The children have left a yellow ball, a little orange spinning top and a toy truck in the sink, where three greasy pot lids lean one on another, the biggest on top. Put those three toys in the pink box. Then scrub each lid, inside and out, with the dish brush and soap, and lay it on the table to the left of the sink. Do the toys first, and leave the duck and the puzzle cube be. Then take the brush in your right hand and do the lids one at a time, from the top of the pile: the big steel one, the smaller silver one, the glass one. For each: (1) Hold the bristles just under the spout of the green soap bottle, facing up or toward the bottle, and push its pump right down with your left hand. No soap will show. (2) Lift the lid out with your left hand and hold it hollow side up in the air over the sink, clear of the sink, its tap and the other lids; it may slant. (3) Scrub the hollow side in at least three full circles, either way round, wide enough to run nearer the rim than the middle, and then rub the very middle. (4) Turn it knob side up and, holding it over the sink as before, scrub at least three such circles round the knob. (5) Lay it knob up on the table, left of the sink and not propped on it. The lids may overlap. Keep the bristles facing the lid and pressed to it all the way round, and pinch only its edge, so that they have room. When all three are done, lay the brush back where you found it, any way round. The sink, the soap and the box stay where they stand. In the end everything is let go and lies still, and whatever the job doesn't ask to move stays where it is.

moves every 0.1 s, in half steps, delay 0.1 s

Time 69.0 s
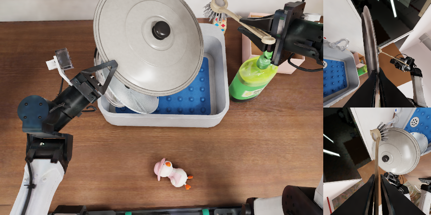C568 R536604336425538554499581441014 L474627328570486570517408465005

R481526526496476509490 L490552523466490469495
R487504508500488503490 L490544517483490490495
R491488498506494502490 L494544515488492496495
R492488497506494502490 L494546515487492498495
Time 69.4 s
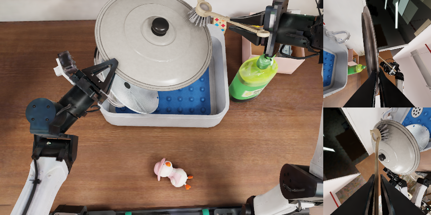C568 R534610341418537543502578437014 L473629330566484573500402479005

R494494498503494502490 L494548515487492498495
R494492498503496502490 L494548515487492498495
R493494500503496502490 L494548515487492498495
R494498501 L493540512488494499495
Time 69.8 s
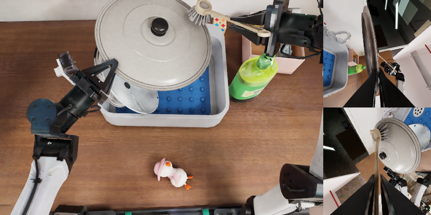C568 R534609341417536543502579438014 L473630331566484573499402479005

R494498501 L495520506494496498495
R496500502 L499504502
hold
hold
